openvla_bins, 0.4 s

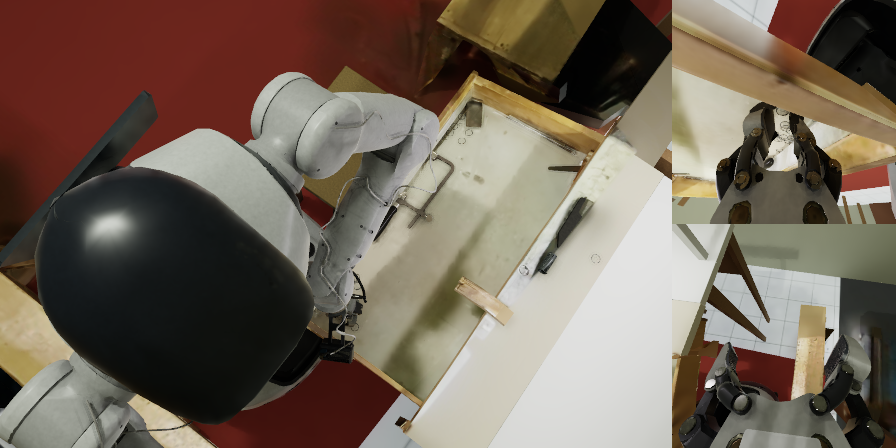R 26 588 963, 72 52 46, -47 85 -22, 120. L 18 201 1329, 16 37 91, -98 -7 21, 17. Camera 1371, 0 -22 -98

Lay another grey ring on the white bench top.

128 128 128 128 128 128 255 129 120 119 128 128 128 33
